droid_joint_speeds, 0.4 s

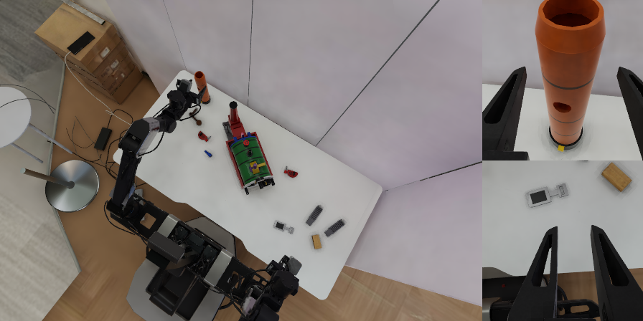R joints -3 55 -43 35 0 1, 180 -343 270, 69 -5 -72, -8 -100 0, 25. L joints 1 138 -80 -44 5 -2, 616 357 194, 96 11 -25, 11 -99 0, 70. Camera 165 -159 1323, 22 14 -97, 53 -85 0

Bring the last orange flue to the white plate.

[0.00, 0.00, 0.00, 0.00, 0.00, 0.00, 0.75, 0.00, 0.16, -0.33, 0.16, 0.00, 0.00, 0.29]
